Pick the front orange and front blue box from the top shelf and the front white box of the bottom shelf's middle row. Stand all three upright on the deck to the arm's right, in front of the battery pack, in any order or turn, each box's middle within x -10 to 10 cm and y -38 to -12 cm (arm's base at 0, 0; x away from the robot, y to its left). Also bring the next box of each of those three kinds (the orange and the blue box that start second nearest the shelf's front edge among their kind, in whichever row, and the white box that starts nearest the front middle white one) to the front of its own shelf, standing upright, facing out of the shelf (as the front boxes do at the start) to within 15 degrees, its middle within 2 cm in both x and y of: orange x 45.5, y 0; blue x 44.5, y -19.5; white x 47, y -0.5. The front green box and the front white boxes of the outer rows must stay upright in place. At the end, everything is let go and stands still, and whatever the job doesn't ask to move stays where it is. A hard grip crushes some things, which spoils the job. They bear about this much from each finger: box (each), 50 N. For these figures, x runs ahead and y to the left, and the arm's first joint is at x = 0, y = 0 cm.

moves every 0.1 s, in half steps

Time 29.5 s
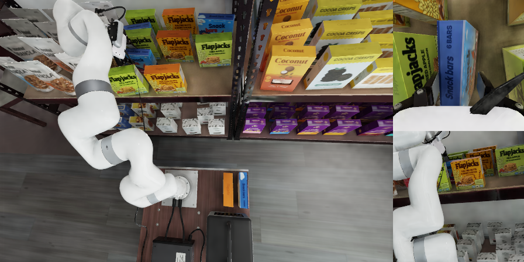C569 R407648397519594529515468593060

R504512495484500504500
R505518505480500503500
R502522507480500503500
R500518508487500502460
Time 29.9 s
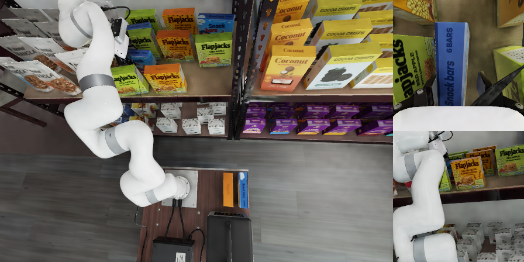C569 R408650396516597516515481597055

R502512509491500502460
R501506504496500501460
R501506504500500500465
R499504502500500500466
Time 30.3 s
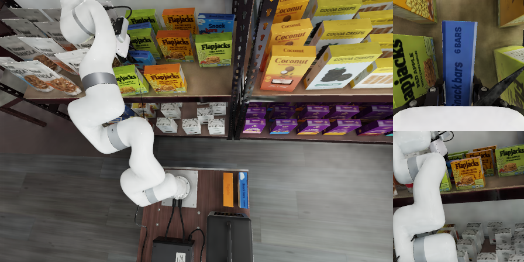C569 R408651396516598514515484597034

R500504500498500499467
R508498500498500499467
R516494501
R527488501502502501490
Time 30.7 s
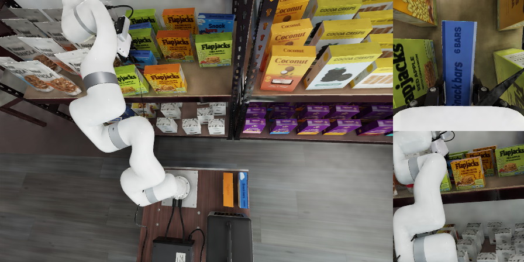C569 R411651397516598513515484598034

R529484500
R518484497
R504492499
R498496499
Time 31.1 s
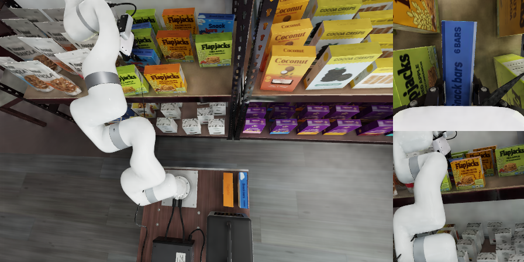C569 R414649396516598514516484597034

hold
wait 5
R517490499500500500505
R534482497
R571474493500504500500
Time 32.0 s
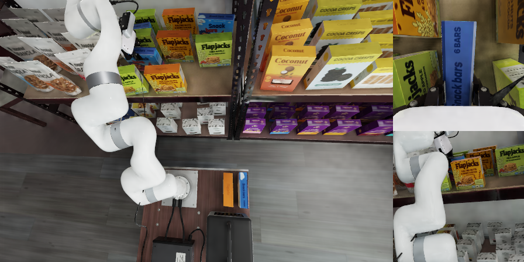C569 R419647396516598513516484597034

R599472487498506501500
R616476481498508501500
R618486482498510501500
R619492476496512501500
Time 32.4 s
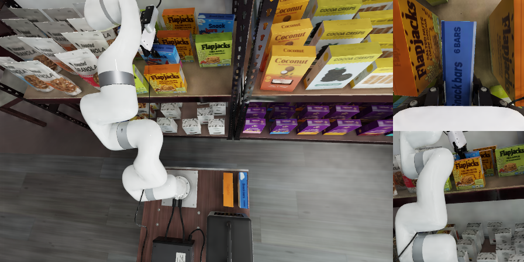C569 R442643392516598510522487597034

R619494476496512501500
R617496475498512501500
R618498473500512500500
R614498464502510499500
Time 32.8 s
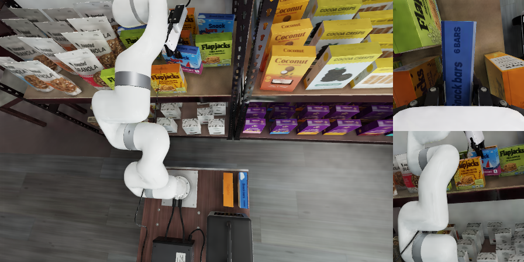C569 R467643387516598507529488595034

R612498457502510499500
R605502447502504501500
R596508447502496501500
R564516437496486501500
